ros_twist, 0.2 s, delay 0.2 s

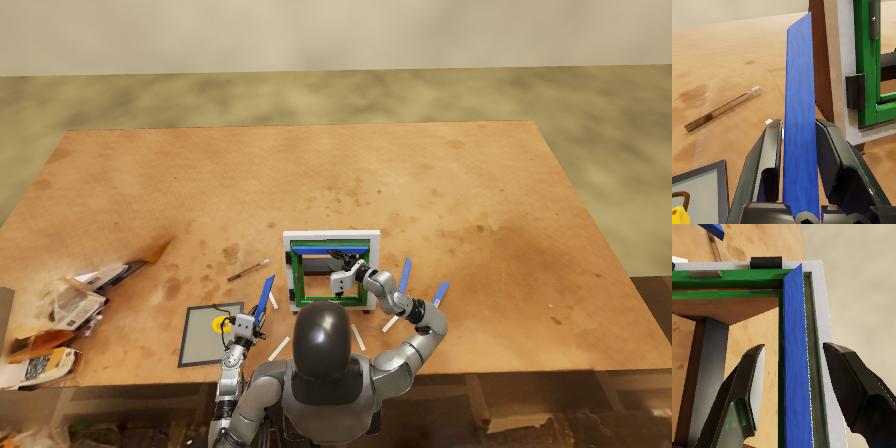R 305 -1 263, 56 76 -33, 51 -1 86, 41. L 205 218 117, 93 -25 -26, -27 -96 -5, 22. Camera -81 -14 1034, 55 0 -84, 0 -100 0

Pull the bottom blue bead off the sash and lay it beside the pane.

right_twist: {linear: {x: -0.002, y: 0.000, z: 0.000}, angular: {x: 0.00, y: 0.00, z: 0.00}}
right_gripper: {position: 0.040}
left_twist: {linear: {x: 0.039, y: 0.028, z: -0.072}, angular: {x: -0.03, y: 0.46, z: 0.61}}
left_gripper: {position: 0.000}
